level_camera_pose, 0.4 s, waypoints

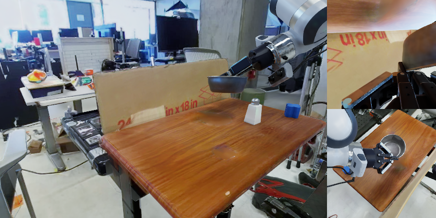R 196 125 647, -88 47 -6, -16 -42 -89, 6. Camera 245, 0 34 94, 100 0 0
R549531412412547494484458411006

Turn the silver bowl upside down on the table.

R540525364410543490469422446000
